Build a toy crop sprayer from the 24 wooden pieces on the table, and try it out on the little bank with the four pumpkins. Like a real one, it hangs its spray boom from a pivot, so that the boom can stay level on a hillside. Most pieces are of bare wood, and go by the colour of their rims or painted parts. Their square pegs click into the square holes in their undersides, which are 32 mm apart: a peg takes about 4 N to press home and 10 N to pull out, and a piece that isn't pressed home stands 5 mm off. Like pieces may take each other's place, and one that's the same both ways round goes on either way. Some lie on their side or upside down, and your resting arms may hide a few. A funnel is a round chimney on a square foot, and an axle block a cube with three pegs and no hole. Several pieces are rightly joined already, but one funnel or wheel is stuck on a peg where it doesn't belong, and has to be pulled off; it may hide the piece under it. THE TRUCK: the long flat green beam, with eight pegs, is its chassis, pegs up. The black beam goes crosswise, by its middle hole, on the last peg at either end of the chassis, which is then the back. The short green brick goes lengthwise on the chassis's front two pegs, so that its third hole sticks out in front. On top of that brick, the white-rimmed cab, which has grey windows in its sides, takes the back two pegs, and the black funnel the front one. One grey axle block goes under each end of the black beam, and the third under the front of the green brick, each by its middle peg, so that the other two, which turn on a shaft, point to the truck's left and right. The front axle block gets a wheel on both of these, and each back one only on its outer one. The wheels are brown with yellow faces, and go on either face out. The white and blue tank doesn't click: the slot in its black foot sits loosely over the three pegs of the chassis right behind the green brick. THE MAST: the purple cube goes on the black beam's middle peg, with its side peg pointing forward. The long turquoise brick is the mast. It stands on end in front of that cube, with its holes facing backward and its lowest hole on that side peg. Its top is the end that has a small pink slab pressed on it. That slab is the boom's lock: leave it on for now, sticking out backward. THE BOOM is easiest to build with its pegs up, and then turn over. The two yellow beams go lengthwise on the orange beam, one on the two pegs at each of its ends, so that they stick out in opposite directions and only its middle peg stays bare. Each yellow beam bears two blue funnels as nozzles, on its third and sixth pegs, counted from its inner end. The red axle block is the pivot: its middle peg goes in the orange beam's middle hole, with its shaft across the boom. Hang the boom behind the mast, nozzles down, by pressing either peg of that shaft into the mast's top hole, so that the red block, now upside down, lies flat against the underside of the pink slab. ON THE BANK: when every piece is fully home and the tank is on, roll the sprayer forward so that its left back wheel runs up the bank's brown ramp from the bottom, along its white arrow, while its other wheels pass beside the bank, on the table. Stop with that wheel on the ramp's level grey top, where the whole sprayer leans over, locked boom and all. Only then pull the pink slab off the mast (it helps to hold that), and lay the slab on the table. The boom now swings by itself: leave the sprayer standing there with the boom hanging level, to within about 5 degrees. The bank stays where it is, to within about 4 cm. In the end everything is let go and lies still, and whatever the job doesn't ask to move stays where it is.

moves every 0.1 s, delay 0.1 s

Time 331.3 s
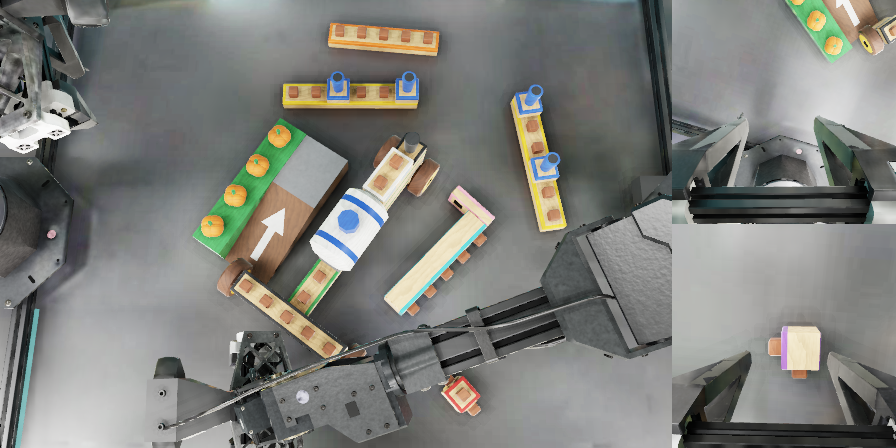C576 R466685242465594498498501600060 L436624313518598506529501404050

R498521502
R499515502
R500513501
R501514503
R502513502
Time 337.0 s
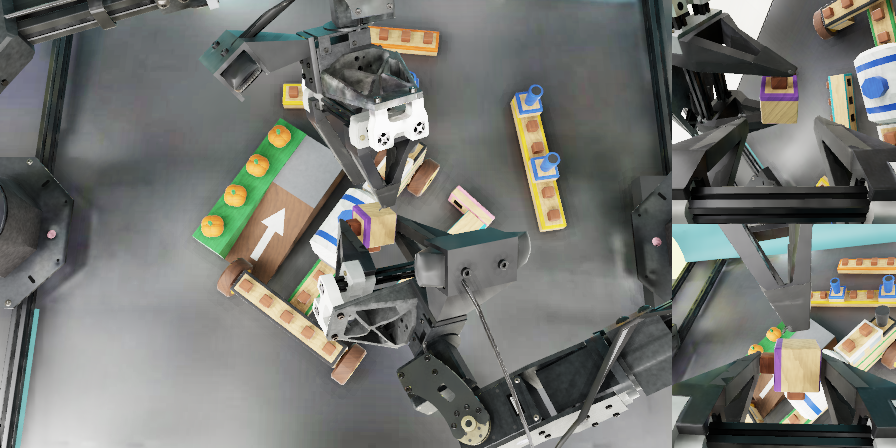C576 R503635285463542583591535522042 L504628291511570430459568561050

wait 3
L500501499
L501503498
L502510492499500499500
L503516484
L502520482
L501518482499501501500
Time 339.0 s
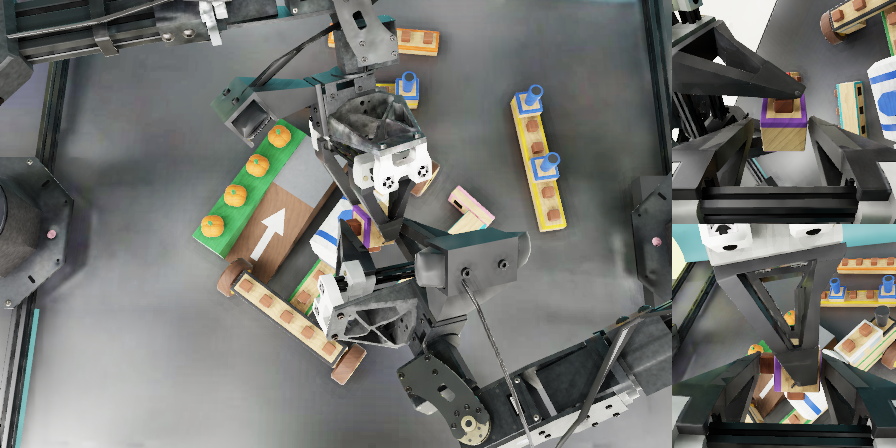C576 R503635285463542583591535522042 L506634284512569429460569560041

L500504500
L500503500500500500460
L500502500500500500460
L501501500499499500470
L501501500499500500470
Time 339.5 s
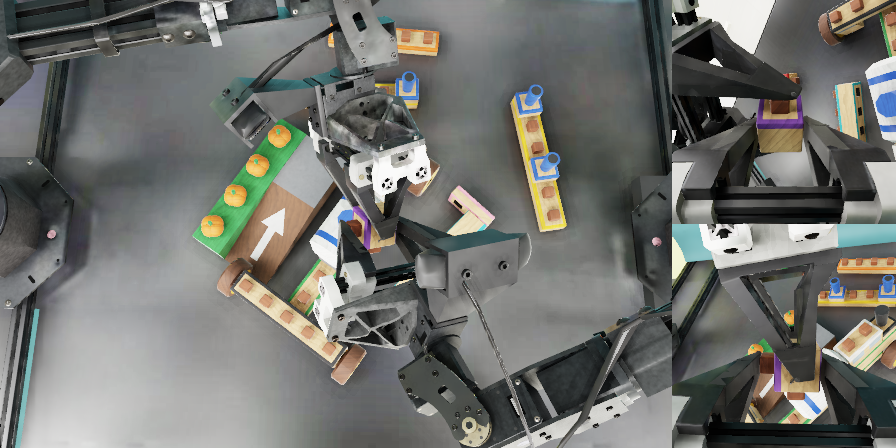C576 R503635285463542583591535523042 L505635284512570429460569561031

L501500500500500500470
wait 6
R500501500500500500516
R500501500500500499516
R500500500500500500514
hold
hold
hold
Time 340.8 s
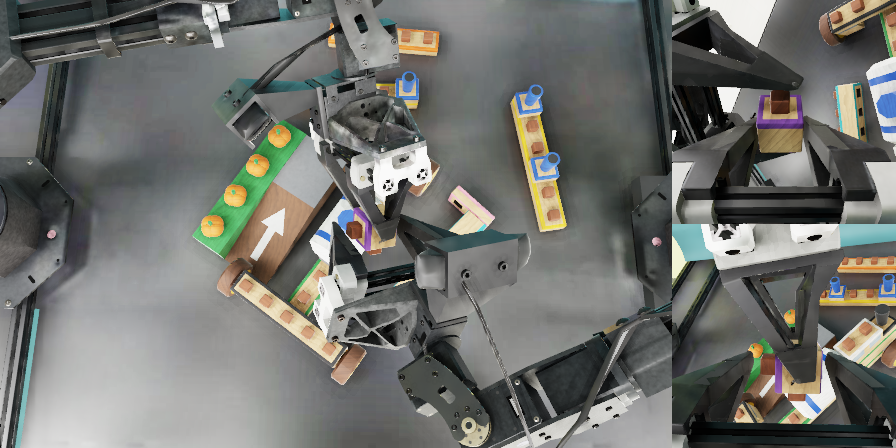C576 R503635285463542583591535523057 L506635284511569429460569561031

hold
R501498499
R502497497
R506493487
R509488479
R512484469499499500505
R513482465499499500505
R514480465 L497499502500497503490
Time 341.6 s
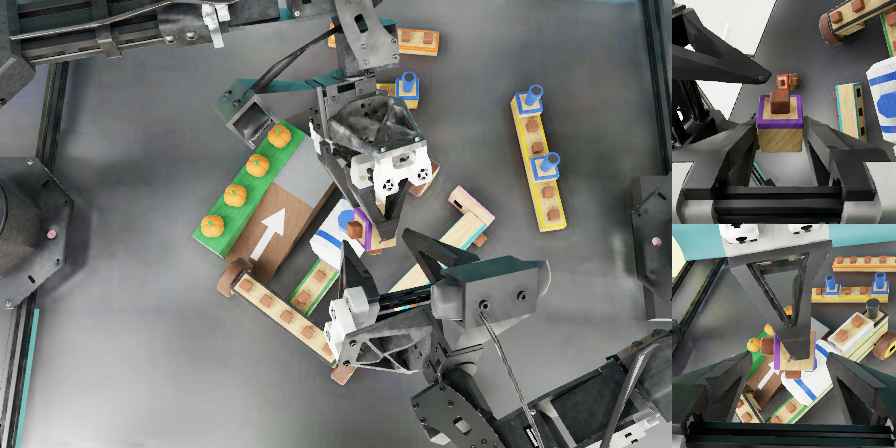C576 R506632278464542584591534522060 L506635284511569429460569561031

R514481467 L494497503501494505490
R519480477 L482491507504483515490
R524479487 L471485509507473523490
R536476514497501501500 L461479513509463527490
R546477536497502500500 L455479515510458529490
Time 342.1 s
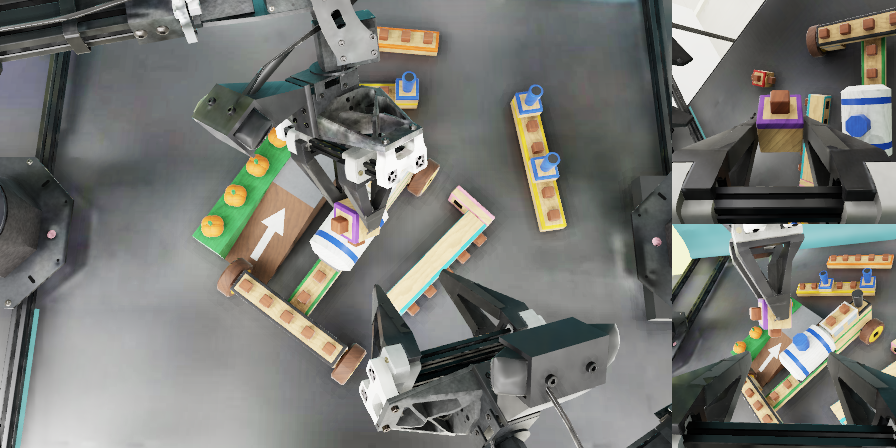C576 R514625269464542583591534522060 L499633286512576436430552549031

R550499545489502493500 L452483516509455528490
R550520546482502487500 L452486517509453527490
R548546532470501482500 L451489517509452524490
R547563518461500479500 L450491518509451521490
R543568500452503483500 L449494518508450518490
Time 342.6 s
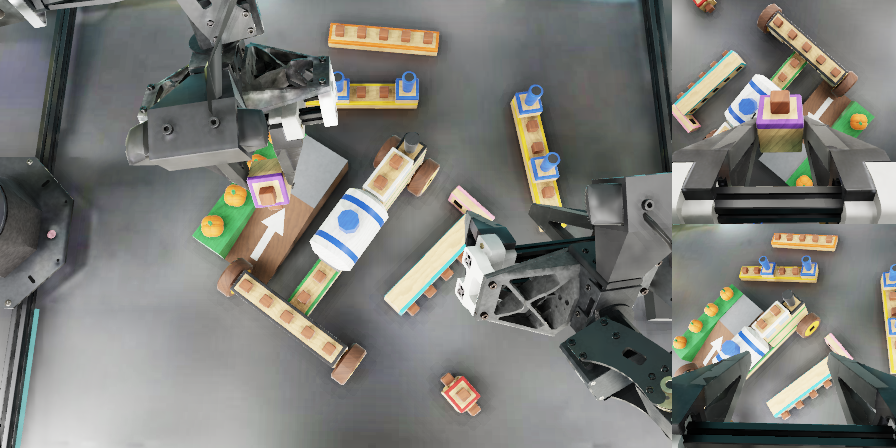C576 R536631285474567569596523513060 L478626293515590458402509484030

R539566488447507488500 L449496519508448517490
R525553478444513498500 L450499520507447514490
R512540473444518505500 L450502520507448512490
R490525478448525513500 L450504520506447508490
R473516485451531517500 L451506521506447506490
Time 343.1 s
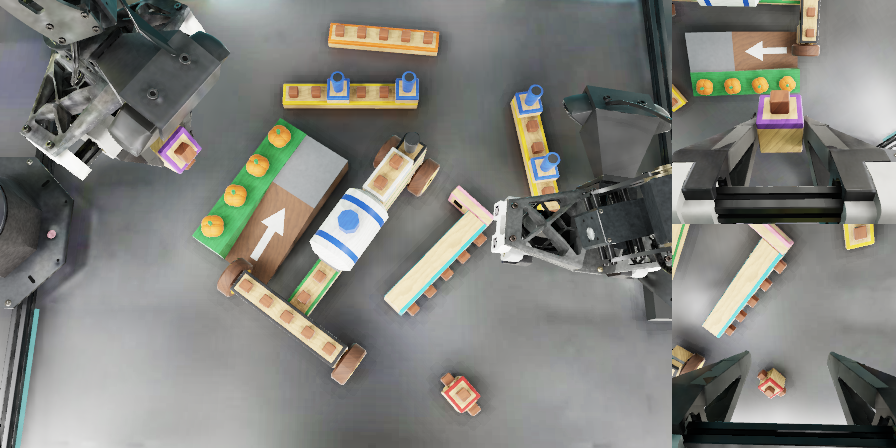C576 R548654279485599501597515483060 L456622301518597482449494414030

R457518500459536515500 L455507521506450503490
R448523514465539511500 L459509521506453502490
R455542517476531500500 L472509516504468501490
R465555516484522492500 L483508511503482501490
R476556503491511492500 L493508507502493502490
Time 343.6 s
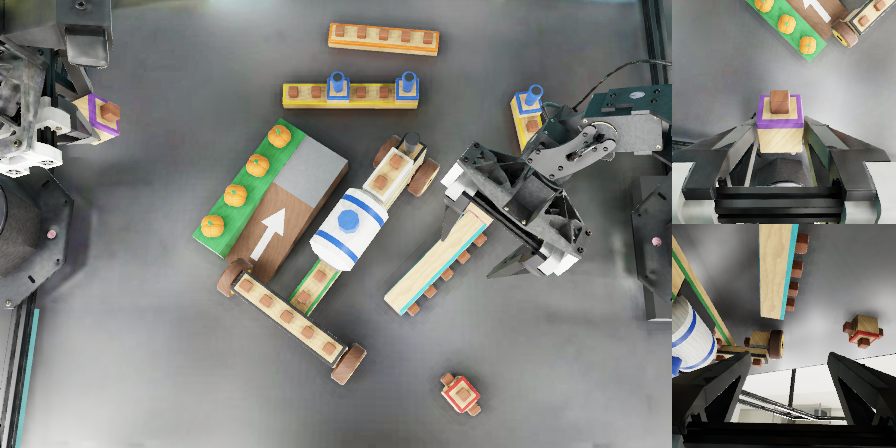C576 R531666282462586466575507434060 L439623306521598502516498401030

R479547494495506496500 L498507505502497502490
R483529493498504499500 L499507505
R489516492 L500506504
R492505495 L500506504
R494502496 L500506504
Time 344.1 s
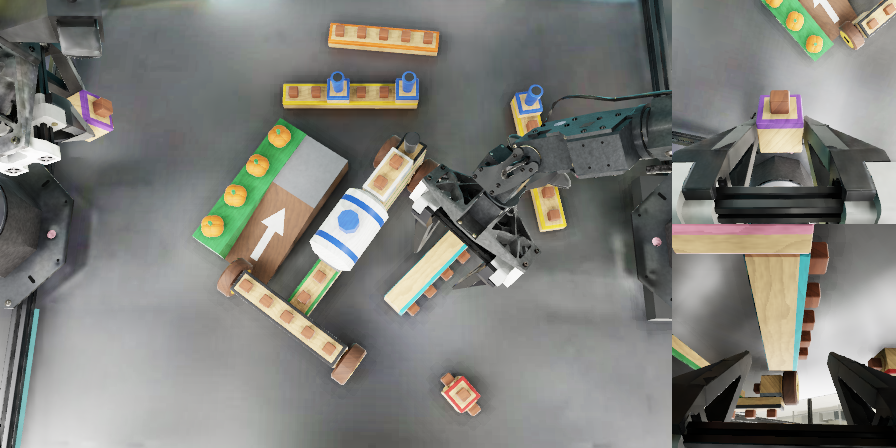C576 R526682282465587465570499428060 L437623307521598504521499402030

R495500498 L501506503
R495499497 L501504502
R496499498 L501503501
R495498498
R497499497
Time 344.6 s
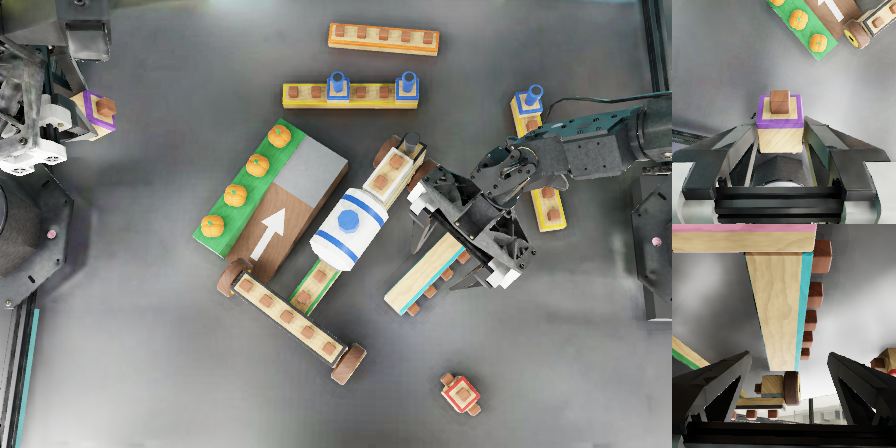C576 R525682282464586465569499428060 L437624308519598504521500402030

R498500498
hold
hold
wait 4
R499502500
R499505498
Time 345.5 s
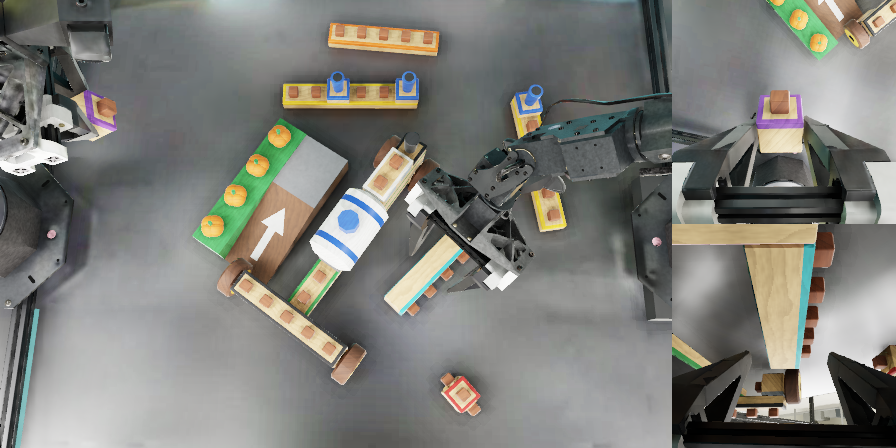C576 R524682281464586464569499428060 L437624308519598505521500402030

R495512495
R492518491
R492520490
R492520491
R494514495
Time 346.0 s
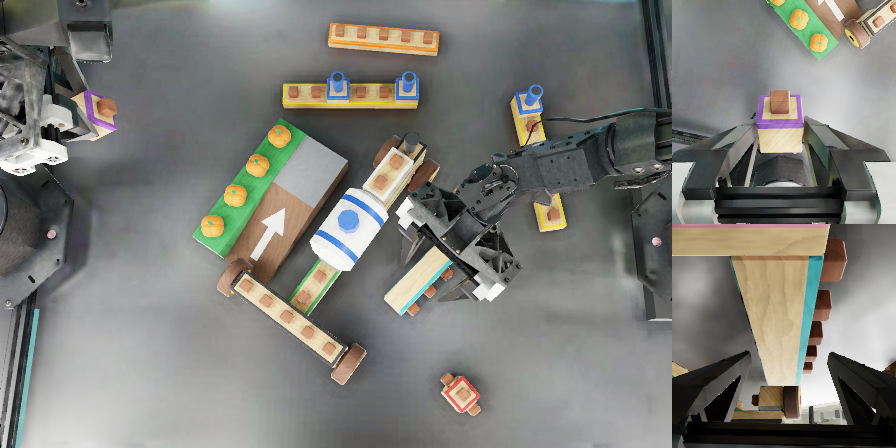C576 R522689278464586464569499428060 L437624308519598505521500402030

R497508497
R498502499
hold
hold
hold
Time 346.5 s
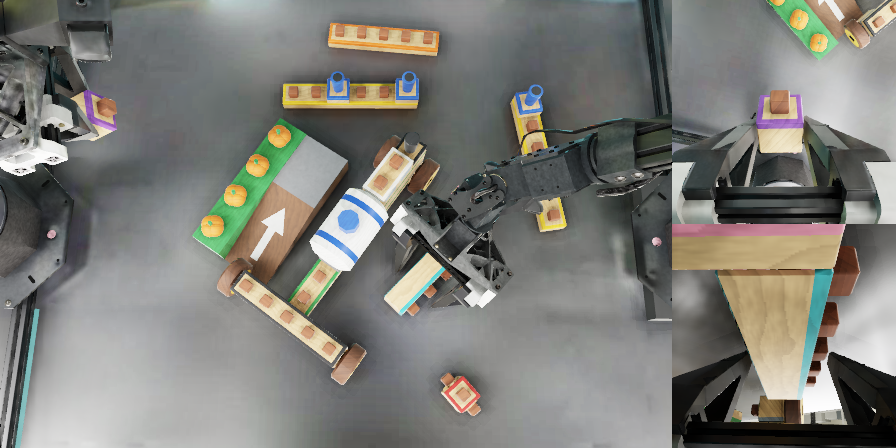C576 R520691277464586464569499428060 L437624308519598505521500402030

R502500499500499500492
R501500499500499500492
R501501499499500500495
hold
hold
R502501501
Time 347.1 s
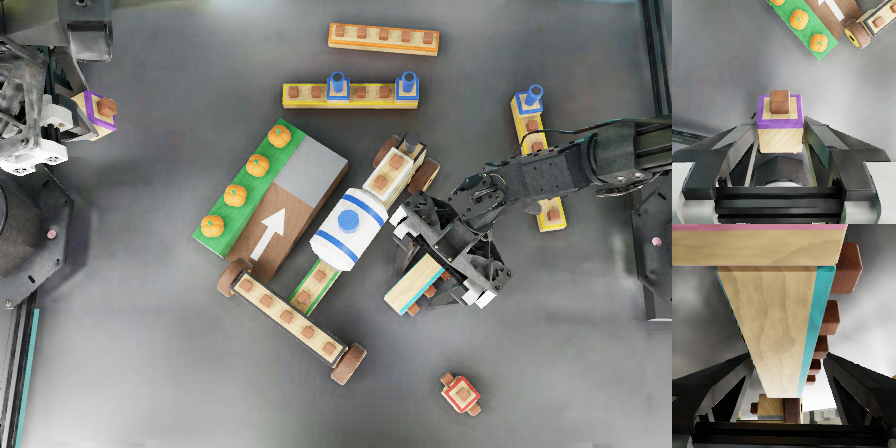C576 R520691277463586464569499428053 L437624308519598505521500402030

R502501501500500499460
R502501500500500499460
R501501502500501499460
R500500501500500500460
R501501501500500500460
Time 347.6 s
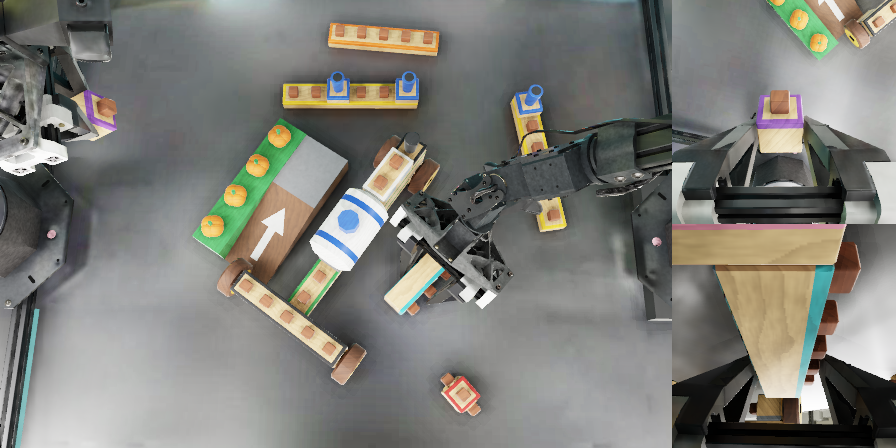C576 R520691277464586464570499428043 L437624308519598505521500402030

hold
hold
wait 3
R501498500
R500495501
R500485500
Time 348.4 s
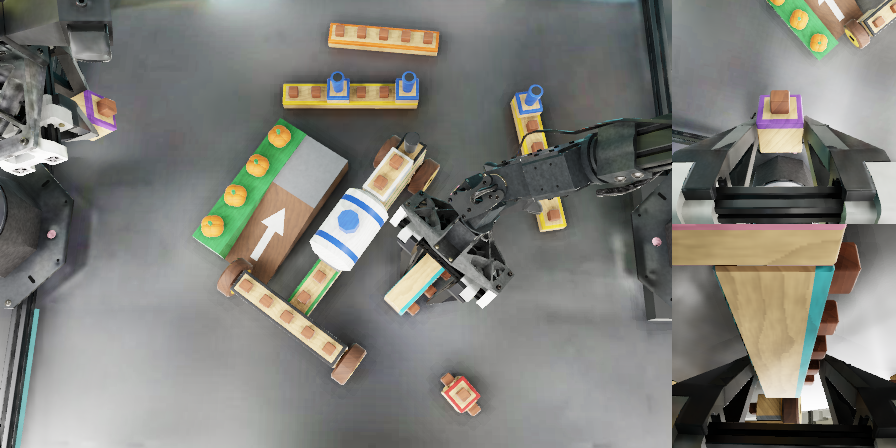C576 R520691277464586463570499428043 L437624308519598505521500402030

R499474500
R497464500
R495458501
R486451503501500506490
R479446506502501510490
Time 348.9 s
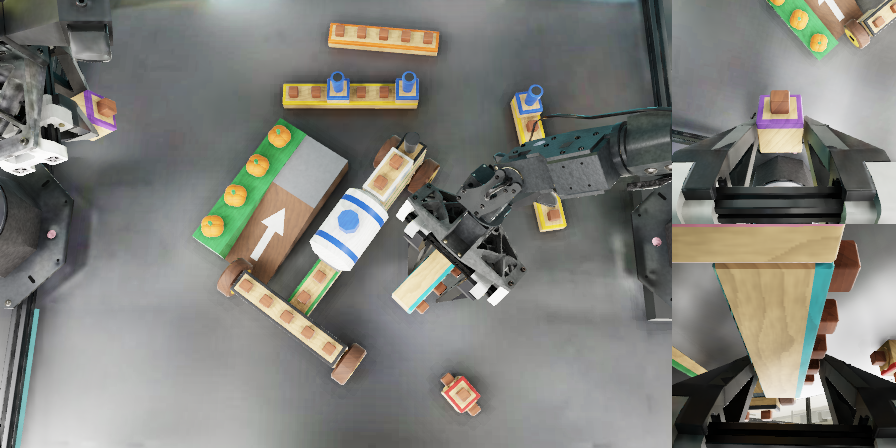C576 R522681277466586463570497428043 L437624308519598505521500402030

R467437509503501517490
R458428512503501522490
R453421514506498526490
R452419515508495528490
R452417516512492530490
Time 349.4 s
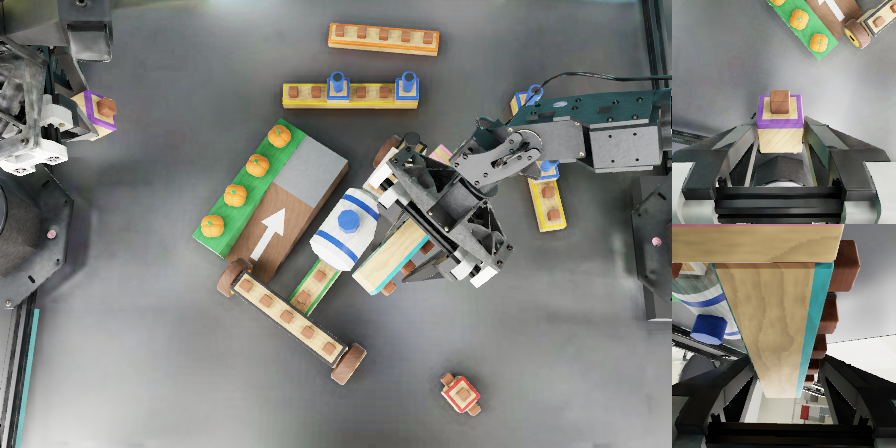C576 R508657280446577466570518431043 L437624308519598505521500402030

R453416517514492532490
R454414519518491533490
R455413521522490534490
R457413525527489534490 L503498499498498499490
R459416527530490534490 L507495497497495498490
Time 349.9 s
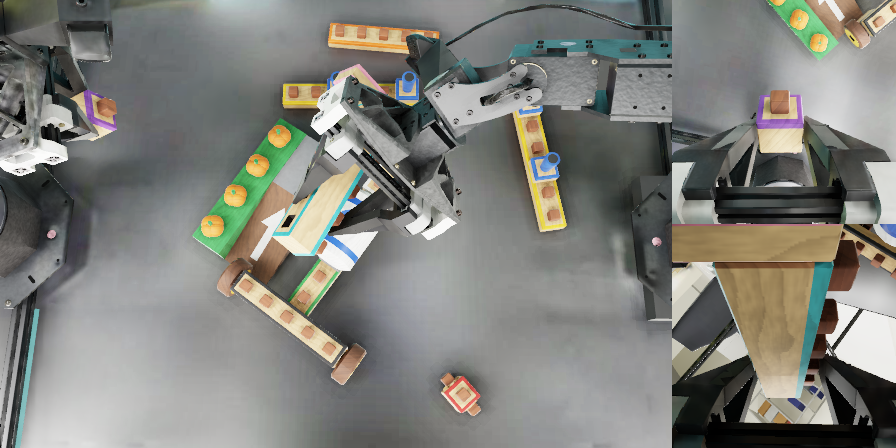C576 R490626287422556472562565456043 L437624308519598504521500402030

R464435531531492529490 L521484492491483496490
R469450533531495525490 L534473487486473493490
R481487529520498512490 L545463481480465492490
R490514524510501502490 L551458476477462492490
R496518515504502498490 L552457473475463493490
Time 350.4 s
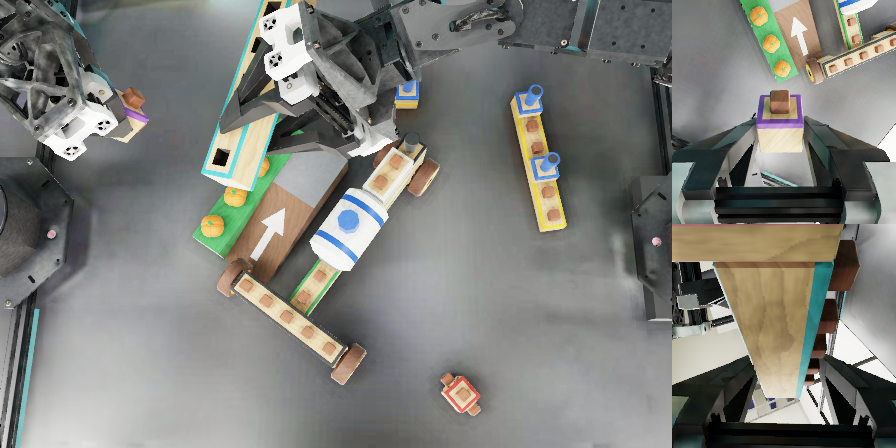C576 R478612298411540480542591496043 L450616303526596494557480421030

R499513510501502498490 L550459472474465494490
R499502505 L540474477479474497490
R500494503 L531486482485483498490
R499491503501501503490 L518493489493492498490
R499490503501501503490 L510496493497498498490
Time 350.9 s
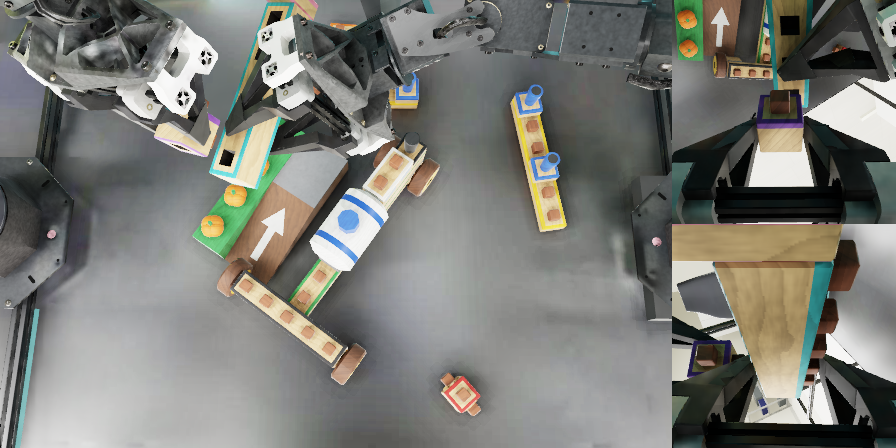C576 R477619300412545482546589496043 L468605295535591479584459464030

R499490504501501503490 L504495495
R499489503501501503490 L502495496
R499490503 L501495496
R499490502 L501494497
R500491501 L501495497
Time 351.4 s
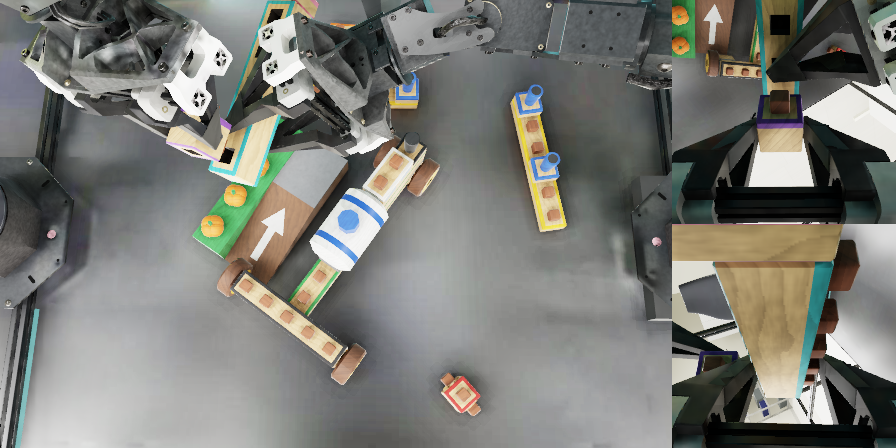C576 R477619301412544482545589496043 L470606294536591478585459466030

R500491501 L501494497
R500493500 L500495497
R500495500 L500496498
R500498500 L500498498
L499498499
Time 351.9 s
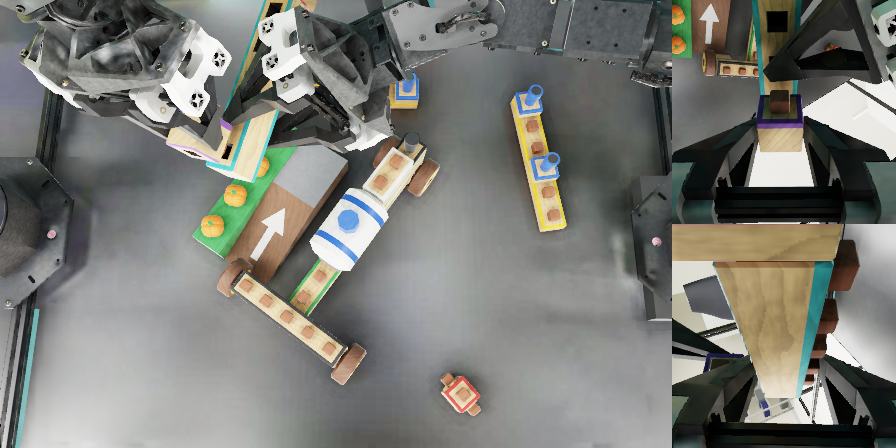C576 R477617301411543483544590496043 L470605294536591478584458465030

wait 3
L499500500
L499501501
L500502501
L500503501
L500505501500500502490
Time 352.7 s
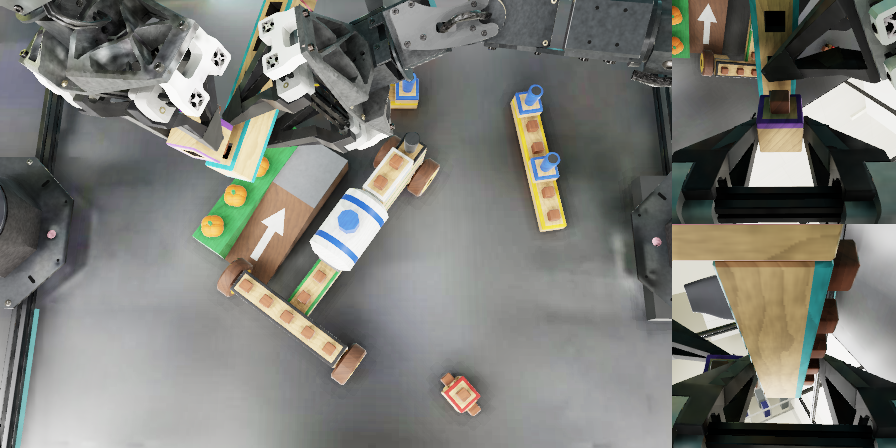C576 R477617301411542483544590496043 L470604293537590478583457465030

L500506500
L501507501
L501508501500500503490
L502510501500500504490
L503511501500500504490
L503509501
L501507500
L501506500
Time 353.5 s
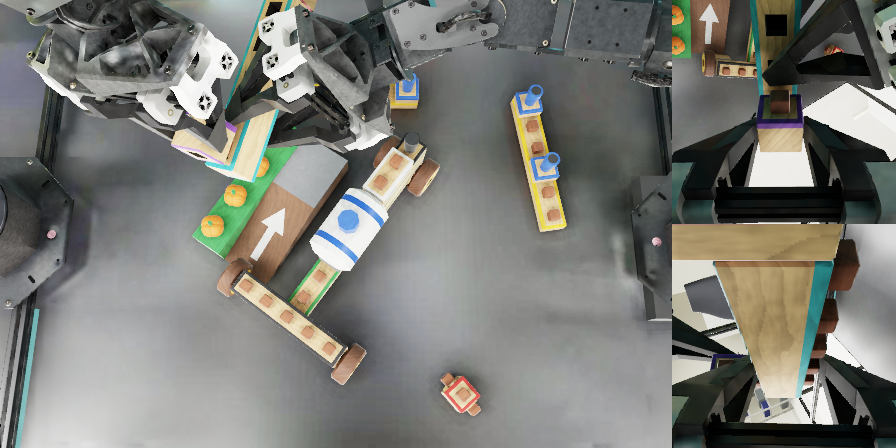C576 R477617301411542483544590496043 L471605294536591478584458465030

L501506500
L501506500
L501505501
L501505500
L500505501
L500503501
L500504501
L500503501
L500503500
L500503501
R500498500 L500500500500500500490
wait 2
R500498500
hold
L500500500
L497495499500500498490
L493489500501500497490
L494489500
L494492499
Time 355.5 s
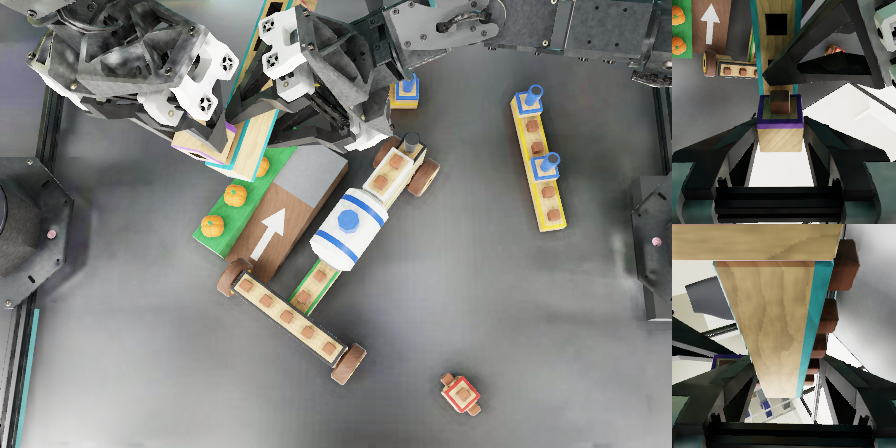C576 R477617301411542483544590495043 L471606294535591478584459465030

L496494500
L498496500500500499490
L499497500
L499499500
L501501500500500500490
L501501500
L501503500499500501490
L502503500
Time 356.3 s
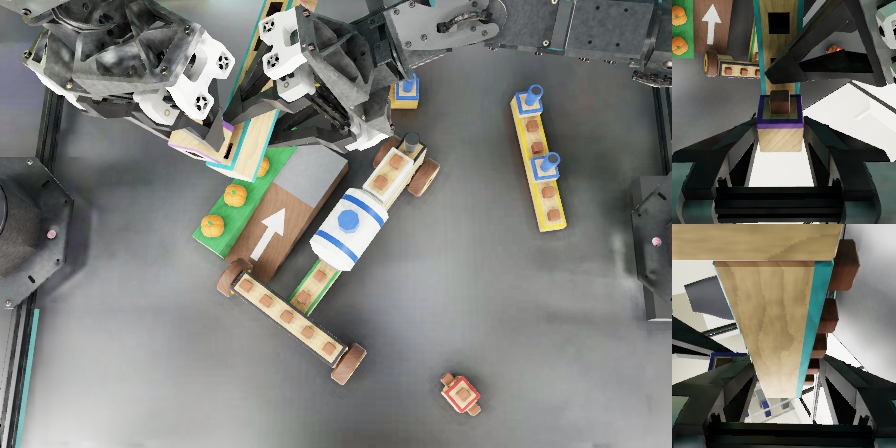C576 R477617301411542483544590496043 L470605294535591479584459465030

L501502499
hold
hold
hold
hold
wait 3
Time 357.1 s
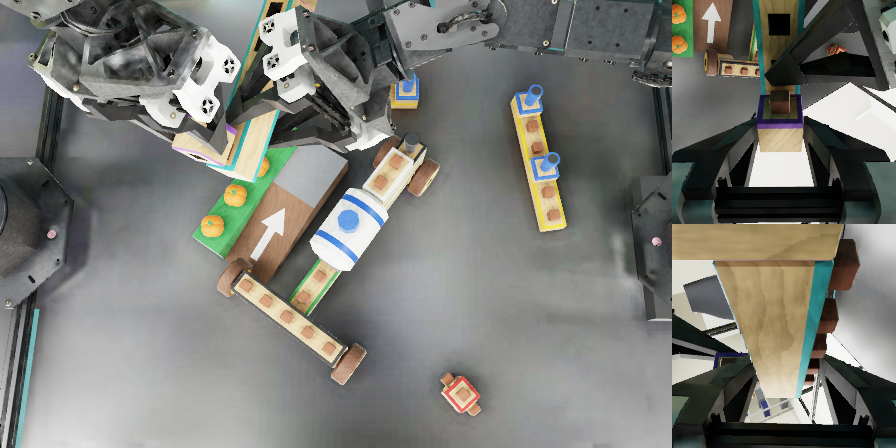C576 R477617301411543483544590496043 L471606293535591478585459465030

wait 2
L501501501500500501490
L502505500
R499496500 L503506500500500502490
R499492501500501502490 L503508501500500503490
R500493500 L502507501
R499489501499501503490 L502508501
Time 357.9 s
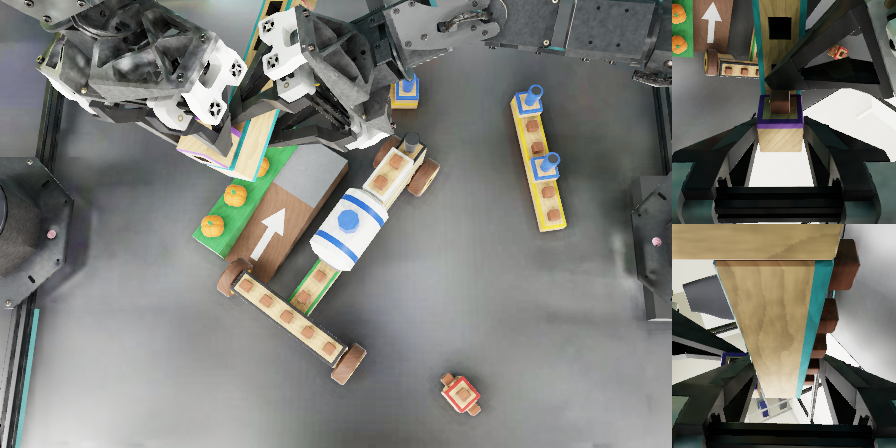C576 R477617301411543483544590497043 L471608293534591478585460466030

R499484501498502504490 L502509501500500503490
R499483502498502504490 L502510501500500503490
R499481502498502504490 L502510501501500505490
R498478502498503505490 L502511501501499506490
R498476502498502506490 L503511502502499507490
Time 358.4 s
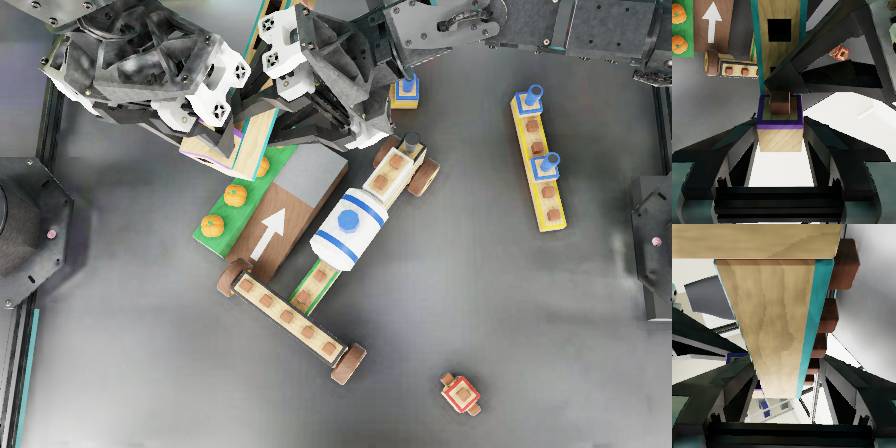C576 R477616301411543483544590497043 L472608293533592478585461465031

R498475501497503506490 L503512501501499506490
R498476501497503506490 L502511501501499502490
R498476501497503506490 L501512501501499499490
R498476502497503506490 L502511502499500500490
R499476502497503505490 L502511503496502503490
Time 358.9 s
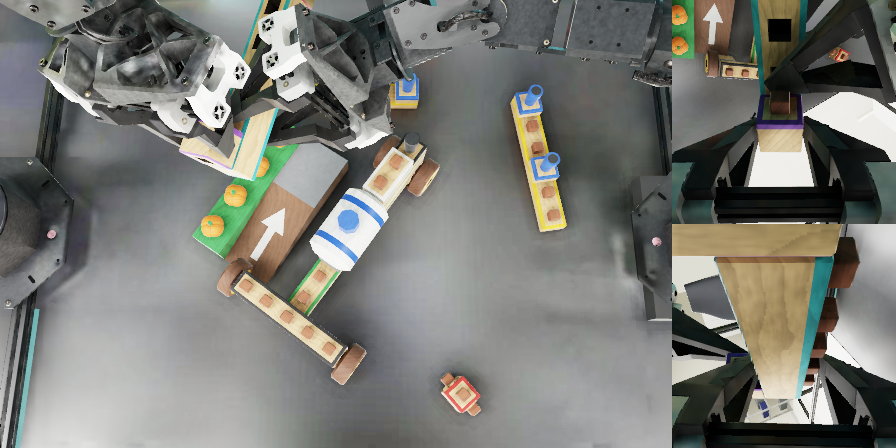C576 R477616301411542483543590497043 L472608293534592479585460466031

R499476502497503505490 L502511502498501505490
R499475502499502506490 L502512501501500505490
R499476501499501506490 L502512501502499505490
R499478502499502505490 L502513501502500505490
R499480501499502505490 L502513501501500505490
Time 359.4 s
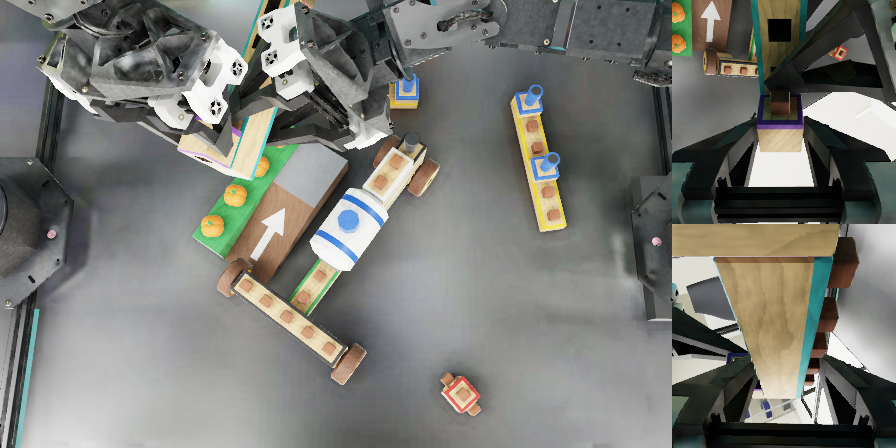C576 R477616301411542483543590496043 L471608293534591477585460466031

R499480501499502505490 L503514502501500505490
R499480502499502505490 L503514501501500504490
R500481502499502504490 L503514501501500504490
R500480501498501504490 L503514501501500504490
R500481501499501504490 L503514501501500504490
R500491501499501502490 L501507501500500502490
R500499499501499500490 L499500501500500501490
L498496500500500499490
L495494500501500499490
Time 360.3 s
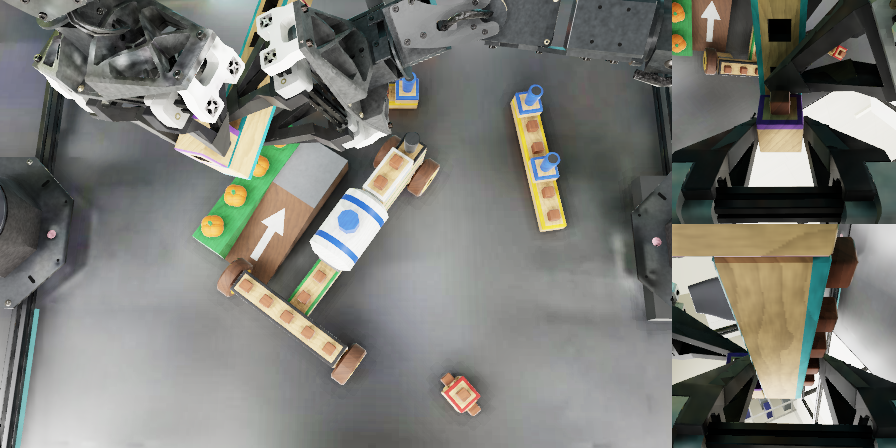C576 R477615301410541484543590496043 L471607293534591477585459466031

L494492501501500498490
R502503501 L493491500501500498490
R502505501 L494493501
R502507501 L495495501
R502508501 L495496500
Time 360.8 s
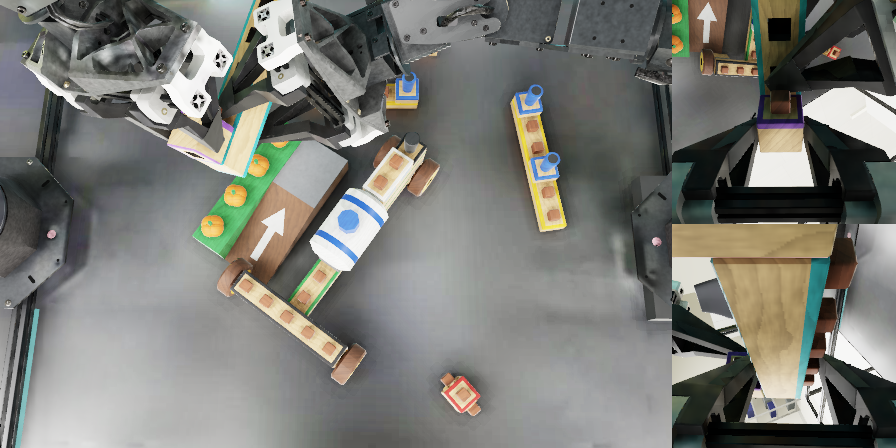C576 R476613301410540483541591495043 L470605293537590477584457466030

R502508501 L495497500
R503508502 L496497500
R503508501 L496497500
R503509502 L496497500
R503509501 L496497500
R503508502 L495496500
R503508502 L495495500
R503507502 L494494500501500499490
R503507501 L493493500
R503509501 L493491500501500498490
R503509501 L493493500
R503510501 L493494500
R503511500501499497490 L493494499
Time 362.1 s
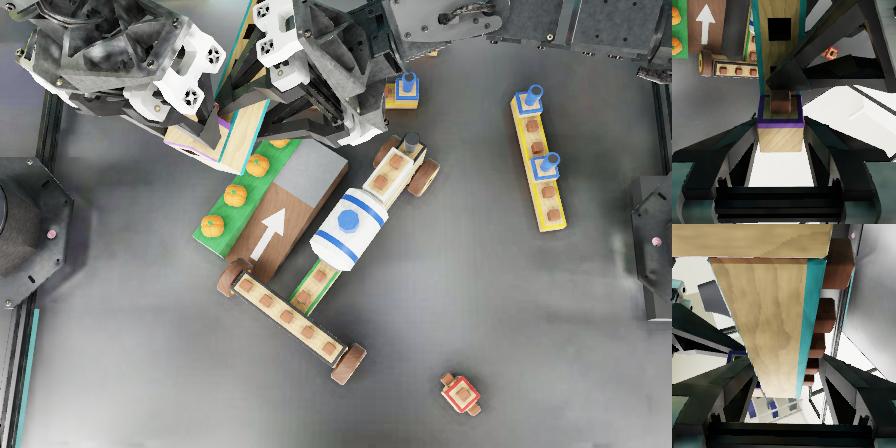C576 R476612301409539484540592495043 L470603293538590478583456465030

R503512501501499497490 L494496500
R504513502501500497490 L494496499
R504513501501499497490 L494497500
R503513502501499497490 L494496500
R503514502501499496490 L494497500
